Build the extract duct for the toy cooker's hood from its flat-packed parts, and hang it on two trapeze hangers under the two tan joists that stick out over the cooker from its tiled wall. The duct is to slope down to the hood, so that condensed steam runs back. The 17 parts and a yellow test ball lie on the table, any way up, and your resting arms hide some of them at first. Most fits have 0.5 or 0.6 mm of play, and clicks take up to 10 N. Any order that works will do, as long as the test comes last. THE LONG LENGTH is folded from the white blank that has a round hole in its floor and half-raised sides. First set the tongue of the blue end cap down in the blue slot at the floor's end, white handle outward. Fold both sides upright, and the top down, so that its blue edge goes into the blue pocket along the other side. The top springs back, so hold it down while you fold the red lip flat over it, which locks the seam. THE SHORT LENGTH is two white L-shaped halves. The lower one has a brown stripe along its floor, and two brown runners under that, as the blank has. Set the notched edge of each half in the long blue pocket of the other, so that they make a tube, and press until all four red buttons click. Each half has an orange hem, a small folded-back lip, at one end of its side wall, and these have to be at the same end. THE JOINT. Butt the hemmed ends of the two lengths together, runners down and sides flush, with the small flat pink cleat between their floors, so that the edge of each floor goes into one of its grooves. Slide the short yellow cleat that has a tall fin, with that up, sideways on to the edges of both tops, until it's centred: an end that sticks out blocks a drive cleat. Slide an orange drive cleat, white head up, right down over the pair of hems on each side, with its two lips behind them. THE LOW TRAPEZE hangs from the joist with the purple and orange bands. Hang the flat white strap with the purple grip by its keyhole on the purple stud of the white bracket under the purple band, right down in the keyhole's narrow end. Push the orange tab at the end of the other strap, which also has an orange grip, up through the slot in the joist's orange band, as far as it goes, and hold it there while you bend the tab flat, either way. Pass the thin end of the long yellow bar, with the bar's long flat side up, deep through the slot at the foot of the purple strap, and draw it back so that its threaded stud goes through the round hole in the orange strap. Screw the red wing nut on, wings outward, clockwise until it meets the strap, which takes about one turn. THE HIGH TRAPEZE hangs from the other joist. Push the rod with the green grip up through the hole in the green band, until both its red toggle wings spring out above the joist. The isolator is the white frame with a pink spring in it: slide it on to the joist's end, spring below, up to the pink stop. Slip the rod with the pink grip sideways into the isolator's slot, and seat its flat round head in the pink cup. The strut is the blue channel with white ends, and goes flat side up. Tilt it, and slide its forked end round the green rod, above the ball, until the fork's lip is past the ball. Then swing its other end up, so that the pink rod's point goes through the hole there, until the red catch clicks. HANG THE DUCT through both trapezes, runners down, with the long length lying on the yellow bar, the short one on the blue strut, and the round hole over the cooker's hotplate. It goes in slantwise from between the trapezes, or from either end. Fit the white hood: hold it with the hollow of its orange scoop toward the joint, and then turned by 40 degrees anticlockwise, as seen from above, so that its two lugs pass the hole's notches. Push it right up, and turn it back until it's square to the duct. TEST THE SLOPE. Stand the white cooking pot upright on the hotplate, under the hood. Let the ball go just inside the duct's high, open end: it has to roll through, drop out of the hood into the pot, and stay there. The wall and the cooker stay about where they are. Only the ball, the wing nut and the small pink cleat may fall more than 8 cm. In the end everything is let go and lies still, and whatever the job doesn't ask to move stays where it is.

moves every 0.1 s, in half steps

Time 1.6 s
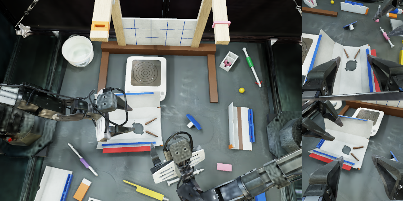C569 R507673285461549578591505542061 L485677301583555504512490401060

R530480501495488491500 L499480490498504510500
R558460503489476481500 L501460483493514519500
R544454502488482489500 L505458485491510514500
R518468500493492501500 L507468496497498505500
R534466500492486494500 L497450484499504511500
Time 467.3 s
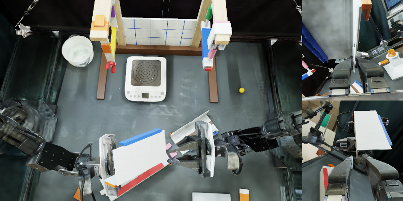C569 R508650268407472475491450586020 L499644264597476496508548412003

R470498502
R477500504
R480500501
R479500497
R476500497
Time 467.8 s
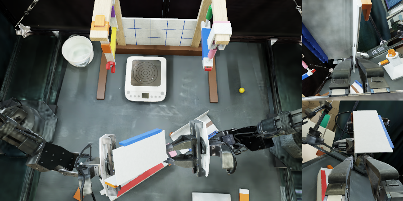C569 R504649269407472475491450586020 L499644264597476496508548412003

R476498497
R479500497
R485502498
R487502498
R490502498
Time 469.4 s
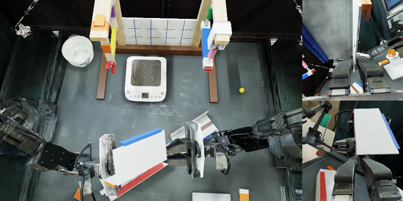C569 R501650268407473474491450586006 L499644264597476496508548412003

hold
R501496504
R500496503
R501498502500500500495
R501498502500500500495
hold
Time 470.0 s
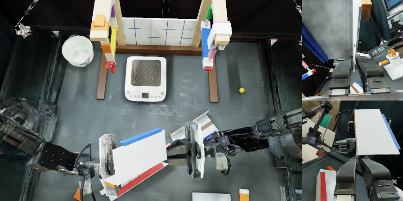C569 R501650268407472474491450586003 L499644264597476496508548412003

R500498503
R498498504
R500498503
R498498504
R500496503
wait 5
L500500500500500500516
L500500500498500501516
L500498500500500500511
R502500493 L500496503
R501498492 L498496501
R502498493
R501500492
R502500493
R502500493
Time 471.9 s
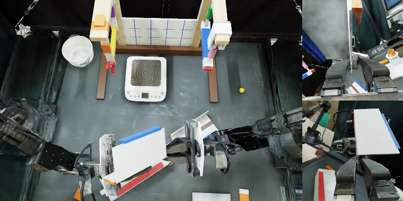C569 R501649269407472475492450586003 L499644264597476496508548412017

R500500494
hold
hold
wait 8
L480506501
L466512503
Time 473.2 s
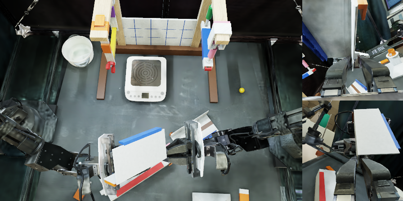C569 R501649269407472475491450586003 L498645264597476496508548412017

L460508500
L473506500
L479506503
L479506503
L479508500
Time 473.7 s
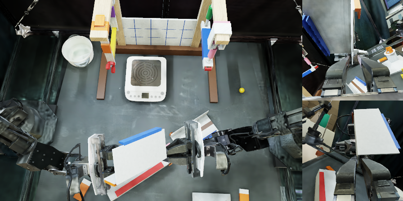C569 R501649269407472475491450586003 L492646265597476496508548413017

L480506501
L483506502
L483506502
L483508502
L489506502
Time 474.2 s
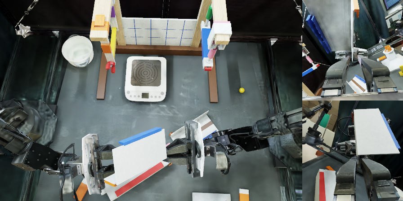C569 R501649268407472475491450586003 L488647265597476496508548413017

L493504501
hold
L497504500
L499504498
L500504500
hold
L499504498
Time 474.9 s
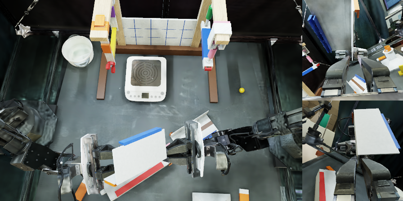C569 R501649268407472475491450586003 L487647265597476496508548413017

hold
R527506498497496487498
R553510497493492474498
R574516497491490463498
R581524499490490458498
R585530506492492457498 L485510505501500504500
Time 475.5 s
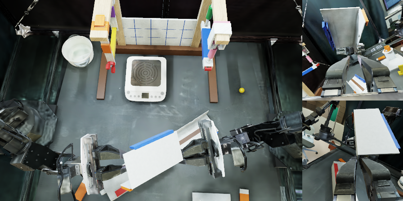C569 R514650266406490469475459588003 L487647265597476496508548413017

R584538509492492457498 L470514508502500506500
R556532512497496469498 L474510507
R548542522498496473498 L492508512506500513513
R555556529497494469498 L507510520510498523513
R552554532496496471498 L510512521511498525507
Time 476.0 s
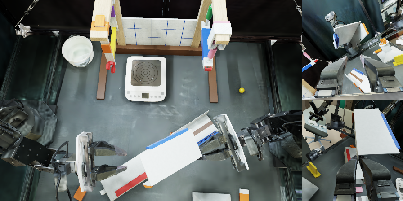C569 R527655269407509463462471588003 L484650266599487494502552414029

R545558540497498476498 L514514528512498526511
R544566541497496476498 L516516528514498528510
R537560539497496479498 L516514528511496525506
R538562541496496480498 L517512525511498528511
R541572541494496478498 L522512526513498531510
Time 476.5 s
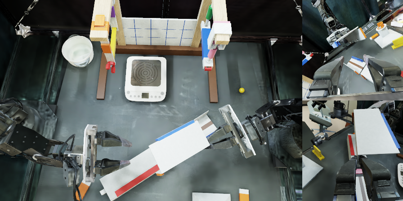C569 R535665278411520460456477587003 L486656271599510495489559420047

R530558532496498483498 L518504521508498522505
R532558533494498481498 L520506520507498523511
R540566534493496480498 L521508521511500528511
R533556535493500482498 L520506520508498522506
R533556535491500481498 L521508521507498520500
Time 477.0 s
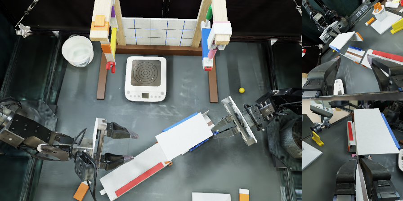C569 R541674286414528458452483586003 L489660276595531497477562425059

R539564532492496478498 L521514518508498522500
R537560539493498480498 L521514521508498522500
R537558542491498481498 L521526521508498525500
R539560545491496481498 L523538523508498527500
R533552538493498482498 L521532518507498523500
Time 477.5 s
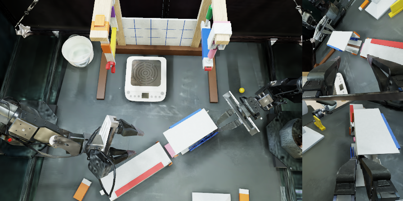C569 R549686294420538454448493585003 L491667280587549500464563431059

R533552538494498484498 L524542522507498526500
R536558538493496482498 L525556526509496532500
R528542529494498487498 L521538521506496522500
R516524512496500493498 L521540518504494523500
R507512499496500495498 L523548520508498527500
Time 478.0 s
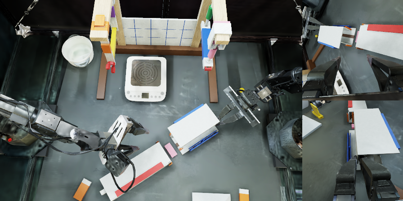C569 R553693300424543452446498584003 L494679285574567506450561438059

R506510498495500497498 L523536517504496520500
R505510496495502497498 L520534517502494517500
R505510496 L520530514504496517500
R504506499 L522528516504498517500
R504504499 L518516511501498510500
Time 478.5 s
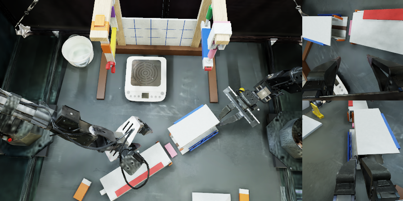C569 R553694300424543451446500584003 L496689288562578511441555441059

R503502497 L518510508500496506500
L518508508501498504500
L519506507502500506500
L518506508502500506500
L519504507501498504500
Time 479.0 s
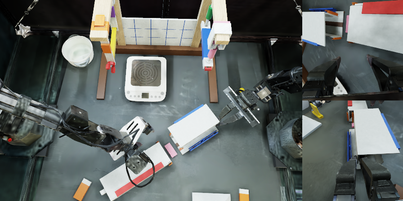C569 R553694300424543451446501584003 L496693290555582514438552442059

L519504507500498503500
L519504507500500503500
L519498507
L515494502
L514490501
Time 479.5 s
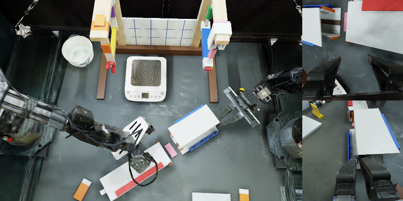C569 R554694300424543451446501584003 L497695291552584515436550442059

L516488500
L516488500
L516488500
L511490501
L510494502
L504496499
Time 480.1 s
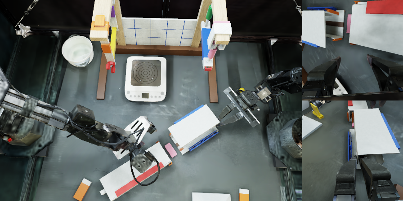C569 R554694300424543451446501584003 L499694291554583514436551442059

hold
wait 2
R502502499
R506502495502500499498
R509504492
R509502492503500497498
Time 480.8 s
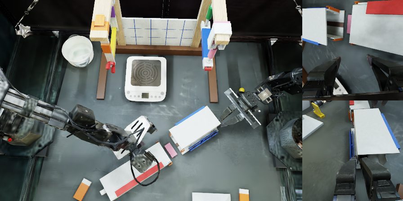C569 R555694299424543451446502584003 L499694291554583514437551442059

R509502492
R509502492505500496498
R508500493
R509500492
R506500495
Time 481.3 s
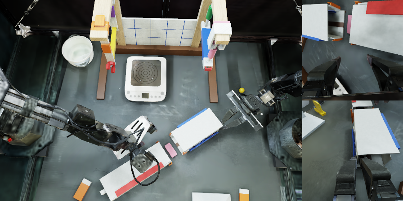C569 R556695297425545452447501585003 L499694291554583514437551442059

R503500497
hold
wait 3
R501502502
R501504504
R500506503
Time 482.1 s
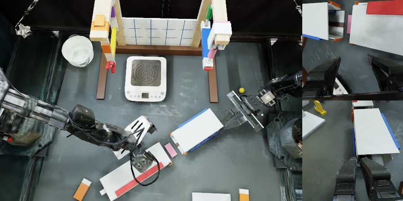C569 R557695297425546452446500584003 L499694291554583514437551442059

R500508503
R500510503
R500510503
R500512503
R498512504
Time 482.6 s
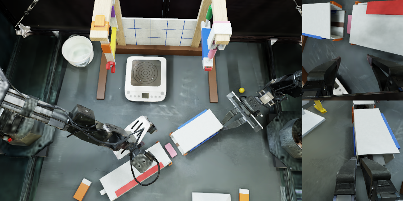C569 R557697297425546452446500584003 L499694291554583514437551442059

R498510504
R498510504
R500512503
R500512503498502501498
R500510503
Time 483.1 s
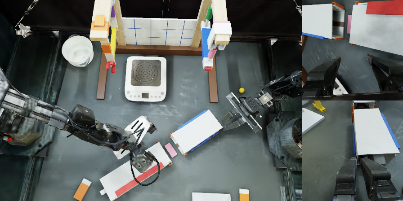C569 R557698297425545452446500584003 L499694291554583514437551442059

R498510504
R500512503497502500498
R500512503496502501498
R500508503
R500506503
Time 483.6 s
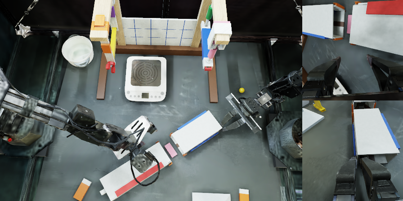C569 R557700296424544452446500584003 L499694291554583514437551442059

R501504502
R501504502
R500504503
hold
hold
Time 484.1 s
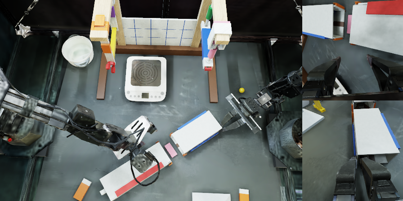C569 R557700296424543452447501584003 L499694291554583514437551442059

hold
hold
R498500504
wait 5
L505492509499502514500
L507484515498502528500
L513478521495498536500
L511482522493496541500
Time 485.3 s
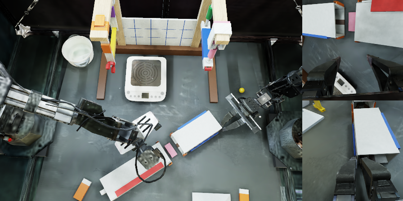C569 R557700297424543451446501584003 L500690293540591513427540445059

L510486518491498542500
L510486518491500542500
L511484519493500541500
L511482519493502541500
L508492512497502527500
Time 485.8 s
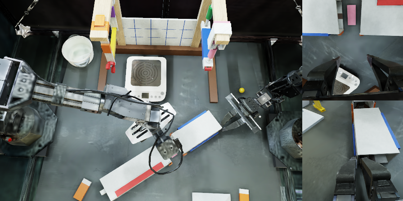C569 R557700297424543451446501584003 L503686297512599508418514445059

L502498506498500513500
hold
L503504497
L504506499
L503506500
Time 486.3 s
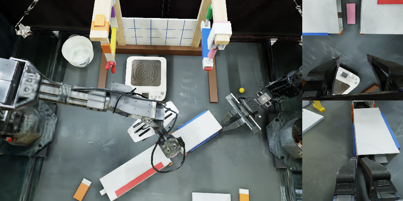C569 R557700297424543451446501584003 L503685298509599507417511445059

hold
hold
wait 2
R496502495
R491502492
R487500488
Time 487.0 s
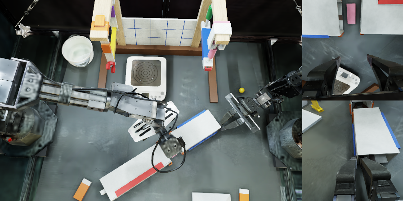C569 R556700297423544453448501585003 L503686298508599507417511445059

R486500483
R486500481
R486502481
R493500482
R493500482
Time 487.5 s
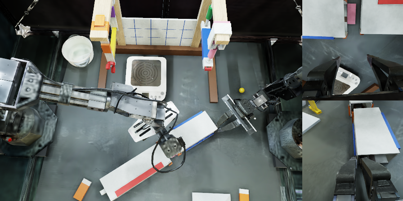C569 R553700296423544454449501586003 L503686298508599507417511445059

R490500479
R493502480
R491502481502494499498
R490502482
R493500482
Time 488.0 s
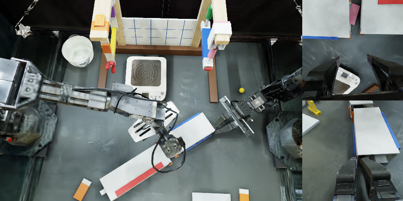C569 R550700294423544454448500586003 L503686298508599507417511445059

R498500486
R502500487
R502502487
R502502490
R501500489
R501500489
R501500492
R502500493
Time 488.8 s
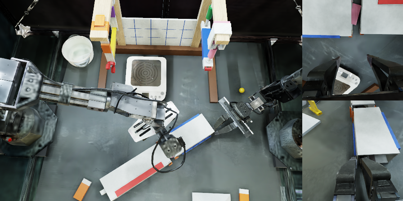C569 R550700294424544453447500585003 L503686298508599507417511445059

R502500496
R503502497
R502502496
R503502497
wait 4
R499500496
R495500494
R493500492
R492500491
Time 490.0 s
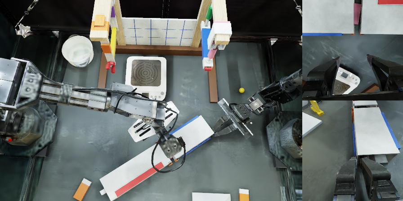C569 R549700292424544452446500584003 L503686298508599507417511445059

R492500494
R492500497
R495500497
hold
hold
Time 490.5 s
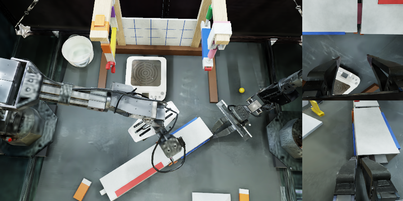C569 R548700291425544451446500584003 L503686298508599507417511445059

hold
hold
R498500504
R500500506
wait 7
R498500501
R494500502500504500498
R496500501
R494500500
hold
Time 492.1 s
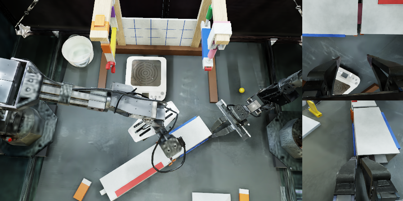C569 R548700291424544453448500585003 L503686298508599507417511445059

hold
hold
hold
hold
hold
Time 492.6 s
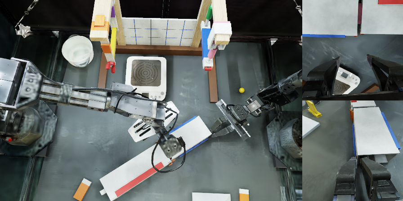C569 R547700291423544453448500585003 L503686298508599507417511445059

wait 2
R500500494
R500500494
R499500496
R496498495
R499500496
R499500496
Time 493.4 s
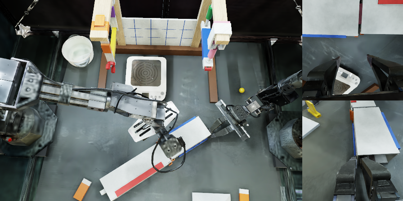C569 R547700291423544454448500586003 L503686298508599507417511445059

R499500496
hold
R502500496
hold
hold
hold
hold
hold
R500500497
R502500496
R502500496500498500498
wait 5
R499500498
R497500497
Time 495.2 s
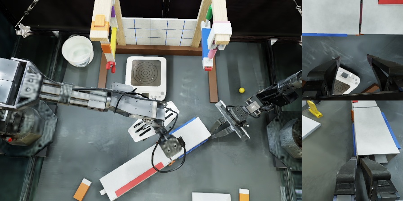C569 R547700290424544453447500585003 L503686298508599507417511445059

R497500497
R497500497
hold
hold
hold
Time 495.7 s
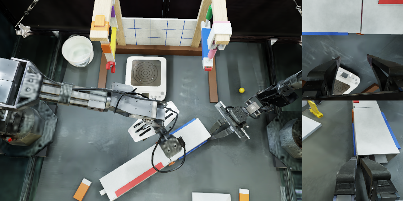C569 R547700290424544452447500585003 L503686298508599507417511445059

hold
hold
R497500503
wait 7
R497498503
hold
hold
hold
R501500502500500500514
R501500502500500500510
R500500500500500500506
hold
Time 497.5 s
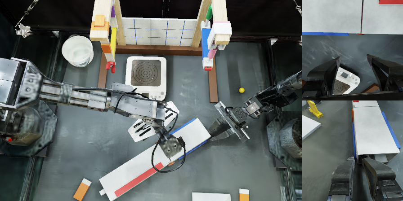C569 R546700290424545453447500585013 L503686298508599507417511445059

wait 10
R512492508
R523486514
R527482522
R527482519
R525486513
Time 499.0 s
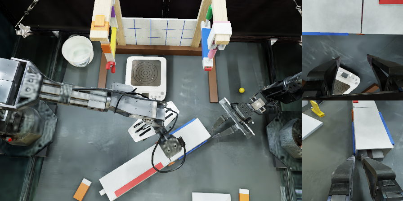C569 R550698292424544452446499584013 L503686298508599507417511445059

R515490508
R512492508
R512490508
R514490509
R515490508
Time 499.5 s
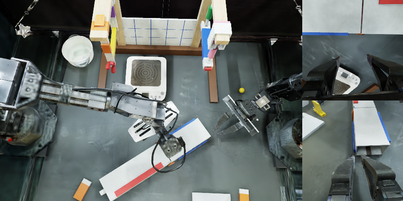C569 R553696294424544452446499584013 L503686298508599507417511445059

R516490510
R511494506
R507496505
R504498502
hold
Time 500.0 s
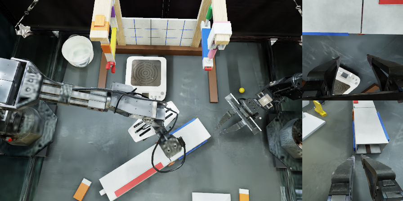C569 R555695295424544452446499584013 L503686298508599507417511445059

hold
hold
hold
hold
hold
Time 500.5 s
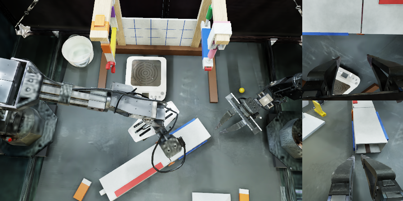C569 R555695295424544453447500585013 L503686298508599507417511445059

hold
R483482499505502493500
R466462495511502488500
R451446490519500486500
R444440493525500486500
R431446497530502482495
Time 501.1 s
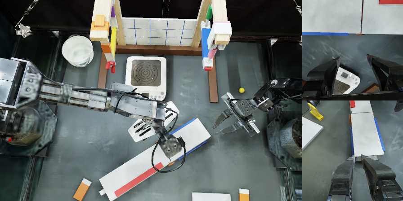C569 R549687293429558459450500587011 L503686298508599507417511445059

R424454498533504480495
R441466499525502489500
R443484502525502492500
R444500506522504492500
R442504500522502492500
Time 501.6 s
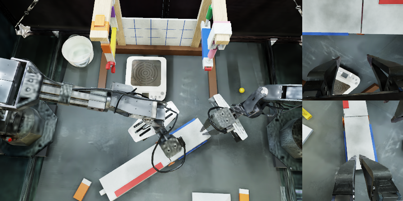C569 R539685291437573472452493588005 L503686298508599507417511445059

R452502499516500494500
R459502501515500495495
R460502503511500498495
R464502502511500498500
R463498503510500499500
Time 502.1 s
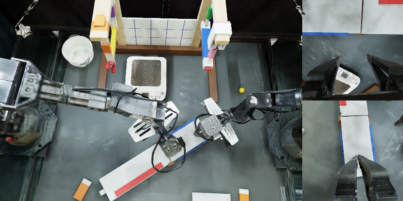C569 R534688291442578478452490587000 L503686298508599507417511445059

R464498502508500501500
R463496503508500501500
R465496499508500501500
R469494501507500502500
R474490501507498505500
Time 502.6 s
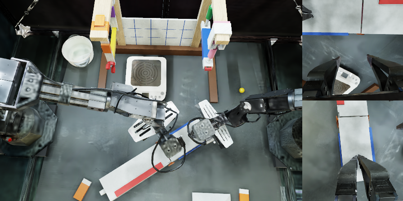C569 R532690290445581481452488587000 L503686298508599507417511445059

R476488503504498505500
R477488501
R477488501
R479488503502500506500
R484490500
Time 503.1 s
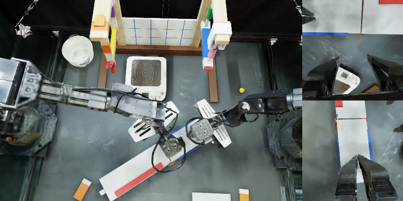C569 R530689291444581482452487587000 L503686298508599507417511445059

R492494499
R494496500
hold
hold
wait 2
R500506500
